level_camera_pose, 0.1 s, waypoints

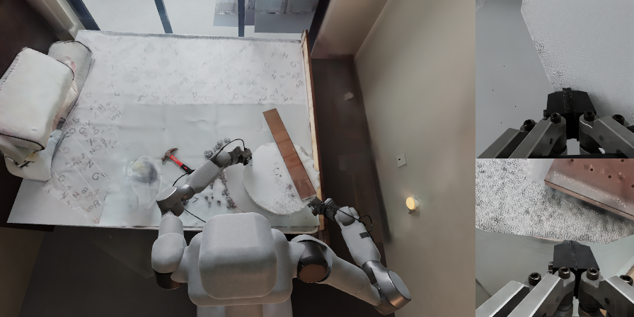R 382 1412 249, -33 88 35, 73 1 68, 0. L 67 1405 542, 56 77 32, 47 3 -88, 0. Camera 1487, -2 93 36, 100 2 0
R596853312467588535573501568000 L517851385556577532547503412000

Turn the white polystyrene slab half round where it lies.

R602852320467587537574500567000 L516852374557577529545501411000
